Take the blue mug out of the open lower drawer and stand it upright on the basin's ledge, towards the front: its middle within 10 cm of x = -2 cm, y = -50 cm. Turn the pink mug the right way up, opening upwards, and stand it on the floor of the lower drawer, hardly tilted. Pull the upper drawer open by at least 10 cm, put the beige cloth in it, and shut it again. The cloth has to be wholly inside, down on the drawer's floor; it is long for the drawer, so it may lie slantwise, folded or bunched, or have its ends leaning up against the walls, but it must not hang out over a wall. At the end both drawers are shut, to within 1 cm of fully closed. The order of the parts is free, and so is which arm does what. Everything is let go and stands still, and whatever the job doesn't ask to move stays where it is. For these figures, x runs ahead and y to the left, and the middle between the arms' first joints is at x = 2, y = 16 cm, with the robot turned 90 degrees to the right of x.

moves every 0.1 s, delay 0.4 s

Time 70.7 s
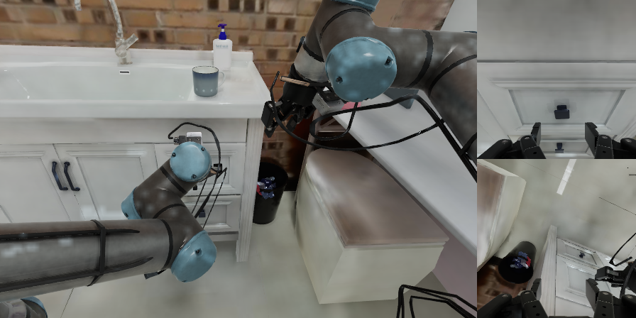C536 R528575381482593533412500453061 L475624401493567574600500509060

hold
hold
hold
hold
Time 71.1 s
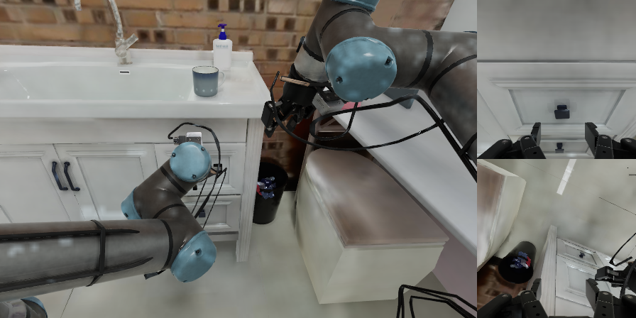C536 R528575381482593533412500453061 L475624401493567574600500509060

hold
hold
hold
hold
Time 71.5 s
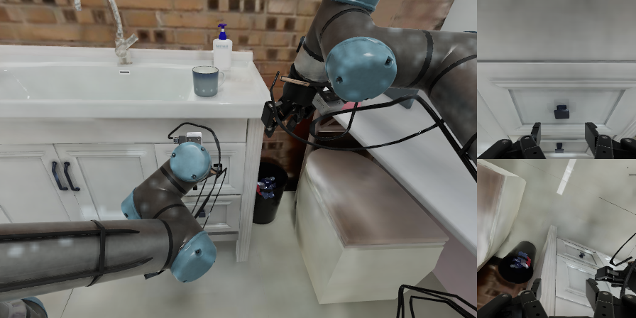C536 R528575381482593533412500453061 L475624401493567574600500509060

done
